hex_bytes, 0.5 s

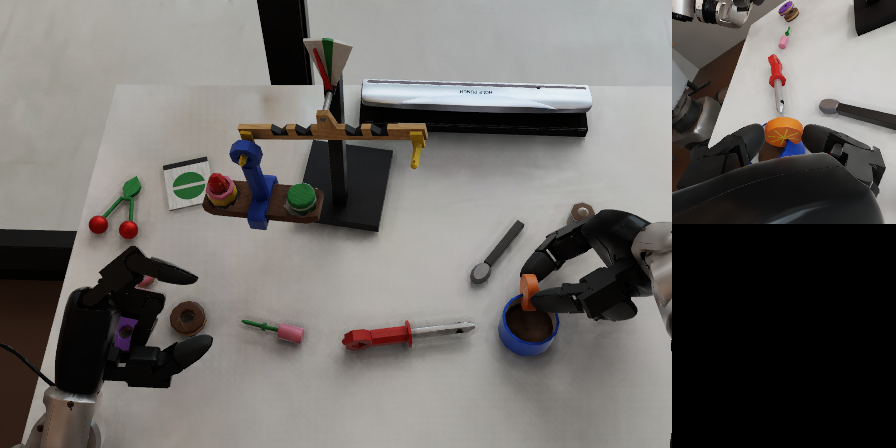R 165 670 310, -87 40 -29, -2 55 83, 32, tips -13 58 126, -14 99 124, -48 37 56. L -142 589 260, 99 -14 6, -14 -64 75, 45, tips 25 58 123, 28 112 129, 51 42 48. Camera 708, -3 87 50, 100 4 0

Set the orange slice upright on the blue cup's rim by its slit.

8067FF80280B80C80C7C37FB7DE8067FB81180380080080080080080080080080075E800800800800800800800800800
